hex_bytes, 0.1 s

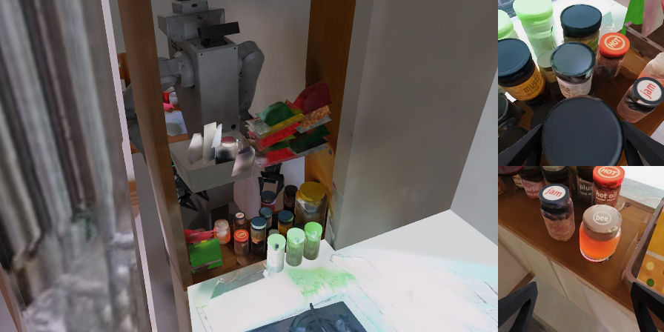R -212 1245 1518, 71 55 -43, -52 1 -85, 83. L 86 1191 1522, -22 57 -79, -96 1 27, 66. Camera 1374, 0 56 83, 100 0 0

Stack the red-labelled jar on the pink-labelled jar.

8008008008008008000F882279084881F80B7FC70A
